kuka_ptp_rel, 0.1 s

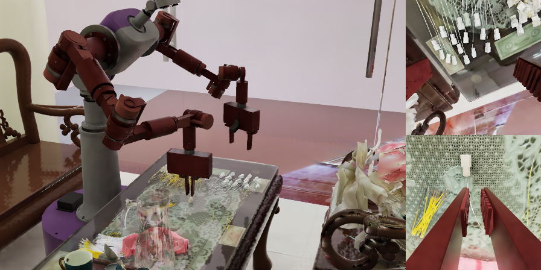R joints 11 60 8 -99 59 85 -22, 372 -203 62, 0 1 -100, 100 1 0, 12. L joints -19 89 -19 -78 -60 101 48, 482 87 166, -1 1 -100, -88 48 1, 92. Camera 959 -1676 866, -32 88 -34, 94 34 0

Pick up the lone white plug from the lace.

R: PTP_REL {A1 -0.11, A2 -0.08, A3 -0.10, A4 -0.21, A5 -0.06, A6 -0.06, A7 0.01}
R: GRIP(10.5)
